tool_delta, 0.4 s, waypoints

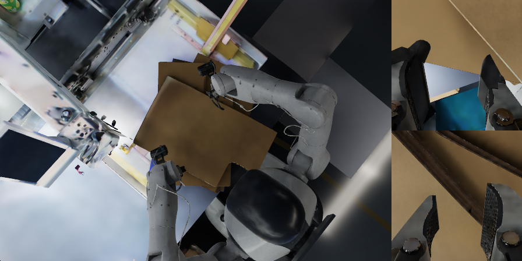R 94 1405 220, -9 100 -4, 89 10 45, 32. L -76 1404 -113, 14 99 -4, 89 -11 44, 32. Camera 1540, 0 100 5, 100 0 0

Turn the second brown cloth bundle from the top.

R456556504502505553500 L558434499496487553501
